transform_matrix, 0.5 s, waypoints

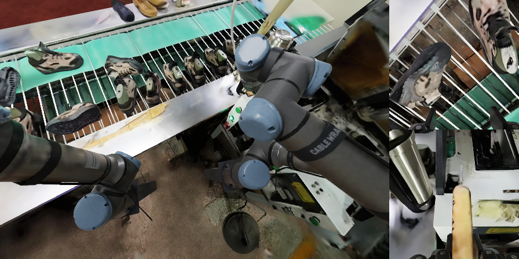R 349 -385 305, 17 -57 -80, -96 -29 1, 26. L 466 691 270, 19 -9 -98, 43 90 0, 66. Camera 65 -7 757, 30 -16 -94, -19 -98 10
right matrix: 0.233 -0.958 0.167 0.349 -0.767 -0.287 -0.574 -0.385 0.598 0.006 -0.802 0.305; gripper: 0.026
left matrix: -0.883 0.430 0.186 0.466 0.420 0.903 -0.092 0.691 -0.208 -0.003 -0.978 0.270; gripper: 0.066

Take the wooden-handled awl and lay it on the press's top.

right matrix: 0.008 -1.000 0.007 0.338 -0.789 -0.011 -0.615 -0.495 0.615 -0.001 -0.789 0.226; gripper: 0.000
left matrix: -0.969 0.142 0.204 0.472 0.138 0.990 -0.033 0.799 -0.206 -0.003 -0.978 0.184; gripper: 0.065
